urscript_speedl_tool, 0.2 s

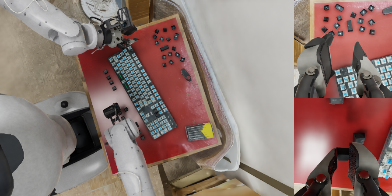R -76 1021 -61, 2 100 1, 86 -2 51, 14. L -47 855 302, 79 57 23, 28 -1 -96, 23. Camera 1068, 0 100 7, 100 0 0

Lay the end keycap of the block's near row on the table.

speedl(in_tool([-0.005, -0.006, 0.101, 0.01, -0.01, 0.01]), a=5) # right
rq_move(255) # right
speedl(in_tool([0.000, 0.000, 0.000, 0.00, 0.00, 0.00]), a=5) # left
rq_move(207) # left
